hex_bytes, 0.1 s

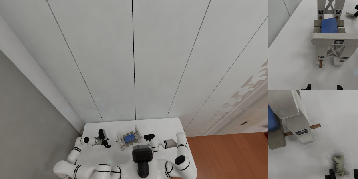R 128 1310 361, -3 97 24, 99 0 15, 46. L -273 1209 378, 34 91 23, 40 8 -91, 62. Camera 1355, -2 75 66, 100 2 0

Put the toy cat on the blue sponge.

8107FE80E80080080042180080080080080080001E
